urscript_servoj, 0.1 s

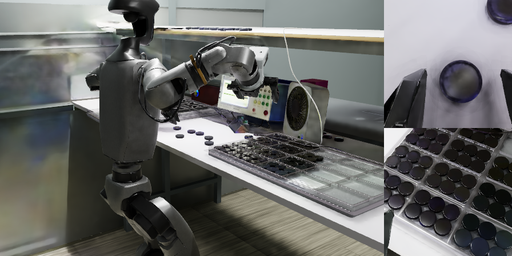R joints 47 -67 -80 -2 44 41 83, 162 -352 208, 70 37 -61, 46 -89 -2, 82. L joints -4 79 -3 -25 -57 46 -27, 261 176 34, 46 -49 -74, -71 -70 2, 46. Camera -549 -1061 390, 56 79 -25, 81 -58 0
servoj([0.8290, -1.1725, -1.3920, -0.0393, 0.7650, 0.7178, 1.4464]) # right
rq_move(0) # right
servoj([-0.0765, 1.3772, -0.0600, -0.4415, -0.9966, 0.8036, -0.4660]) # left
rq_move(112) # left

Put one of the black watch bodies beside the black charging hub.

servoj([-0.0731, 1.3747, -0.0630, -0.4360, -0.9862, 0.7922, -0.4763]) # left
rq_move(115) # left
